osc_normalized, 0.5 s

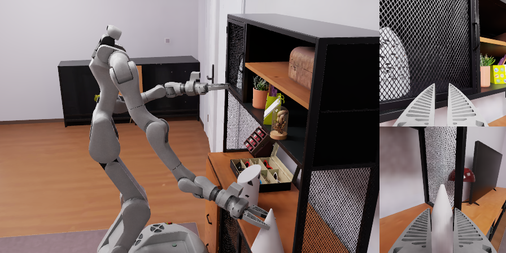R 405 -670 146, 67 -72 -19, -73 -68 -1, 53. L 476 127 519, 88 -47 12, -47 -88 0, 28. Base. Camera -208 -1863 1039, 22 91 -34, 97 -23 0

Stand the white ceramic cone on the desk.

[0.022, -0.001, 0.040, -0.010, -0.023, 0.002, 0.78, -0.007, -0.003, -0.013, -0.007, 0.010, -0.009, 0.49, 0.000, 0.000, -0.002]
